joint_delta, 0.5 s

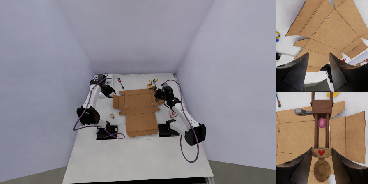R joints 16 57 43 -21 -2 19, 290 -202 184, 78 26 -57, 10 -95 -29, 40. L joints -2 87 83 -72 11 -51, 290 237 204, 25 -20 -95, 70 -64 32, 44. Camera -167 16 957, 54 -3 -84, -3 -100 1

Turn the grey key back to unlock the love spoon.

R701471474526676694460 L481515502468561379499
